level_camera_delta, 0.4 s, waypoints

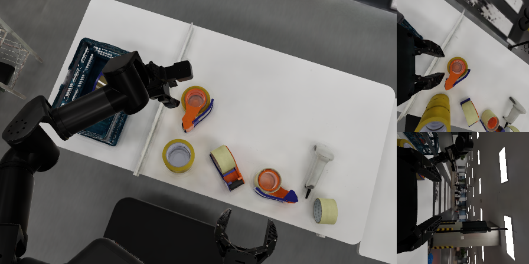R 151 970 -18, 25 -14 96, 97 1 -25, 100. L -66 1171 352, 34 94 6, 16 1 -99, 52. Camera 1293, 1 98 19, 100 -1 0

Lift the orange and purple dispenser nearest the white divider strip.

L509513519501474483499
